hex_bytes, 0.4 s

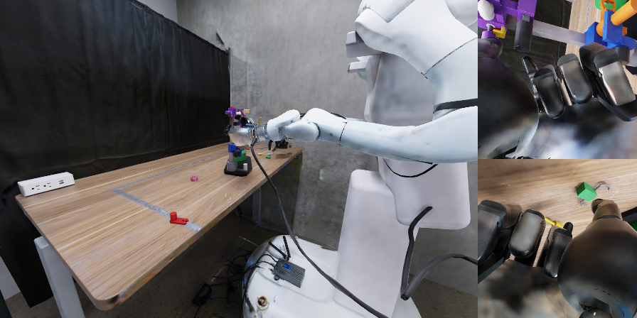R 220 234 1118, -48 87 -12, 25 0 -97, 37, tips -25 -138 245, -23 -187 246, -5 -143 145, 21 -137 143, 37 -147 131. L -24 37 766, -18 -37 91, -59 78 20, 31, tips -44 146 231, -43 187 229, -20 155 132, 0 156 130, 15 166 116. Camera 294, 0 26 97, 100 0 0

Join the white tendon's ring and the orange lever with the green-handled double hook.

8008008008008008009F28008008008008008008008008008008008008008008007687FF7B2800800800A47800800800800800800800800800800800800800800800
